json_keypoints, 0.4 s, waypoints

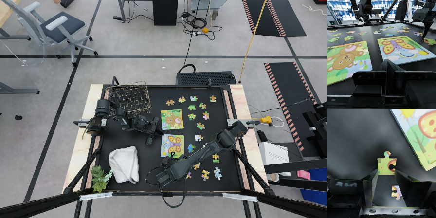R -245 -50 13, -1 0 -100, 70 -71 0, 40. L -24 27 14, -24 -90 -36, -96 26 -1, 0. Camera -247 14 910, 42 0 -91, 0 -100 0
{"right": {"points": [-244.6, -49.8, 133.3, -266.2, -28.9, 13.3, -224.4, -71.4, 13.2]}, "left": {"points": [5.3, 134.6, 56.9, -33.6, 29.2, 13.4, -14.3, 23.9, 13.6]}}

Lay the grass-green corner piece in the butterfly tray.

{"right": {"points": [-244.7, -49.8, 148.1, -264.8, -30.5, 28.1, -225.9, -70.0, 28.1]}, "left": {"points": [4.6, 134.7, 55.4, -34.2, 29.9, 10.7, -14.9, 24.6, 10.8]}}
